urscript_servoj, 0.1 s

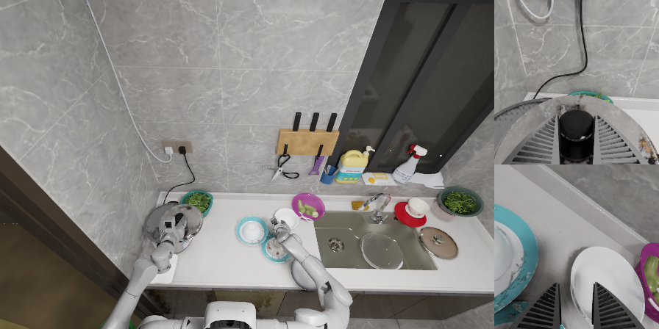R joints -24 -44 -41 -103 40 -59 -19, 661 -244 93, 70 -3 -71, 39 -82 42, 43. L joints 65 44 -15 -139 -76 51 45, 573 319 301, 88 5 -47, 6 -100 0, 45. Camera -116 -33 1420, 70 -1 -71, 1 -100 2
servoj([-0.4147, -0.7632, -0.7182, -1.7986, 0.7019, -1.0362, -0.3389]) # right
rq_move(163) # right
servoj([1.1408, 0.7614, -0.2596, -2.4306, -1.3295, 0.8833, 0.7934]) # left
rq_move(159) # left

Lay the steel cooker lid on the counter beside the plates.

servoj([-0.4142, -0.7635, -0.7196, -1.7979, 0.7038, -1.0341, -0.3374]) # right
servoj([1.1809, 0.7209, -0.2183, -2.5355, -1.2866, 0.9188, 0.7678]) # left
rq_move(255) # left
